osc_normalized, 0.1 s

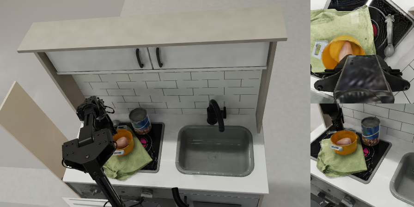R 287 112 147, 7 -3 -100, 85 53 5, 34. Camera -201 -239 927, 59 21 -78, 12 -98 -18

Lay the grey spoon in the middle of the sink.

[0.055, 0.071, -0.013, 0.007, 0.004, 0.029, -0.18]
